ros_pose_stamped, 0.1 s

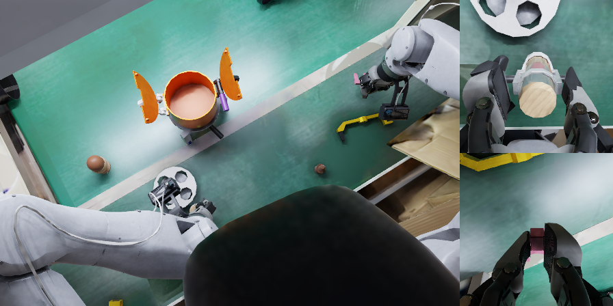R 391 -478 83, -1 12 -99, 33 94 11, 13. L 258 87 114, 35 -2 -94, 26 -96 12, 51. Camera 192 19 1037, 18 -7 -98, -37 -93 0
right_pose: {position: {x: 0.3910, y: -0.4782, z: 0.0831}, orientation: {x: -0.167, y: -0.984, z: -0.060, w: 0.016}}
right_gripper: {position: 0.0133}
left_pose: {position: {x: 0.2582, y: 0.0870, z: 0.1145}, orientation: {x: 0.974, y: 0.138, z: 0.176, w: 0.035}}
left_gripper: {position: 0.0514}

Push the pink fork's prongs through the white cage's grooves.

right_pose: {position: {x: 0.3841, y: -0.4507, z: 0.1005}, orientation: {x: -0.184, y: -0.977, z: -0.097, w: 0.051}}
right_gripper: {position: 0.0000}
left_pose: {position: {x: 0.2610, y: 0.0871, z: 0.1204}, orientation: {x: 0.977, y: 0.091, z: 0.182, w: 0.070}}
left_gripper: {position: 0.0347}
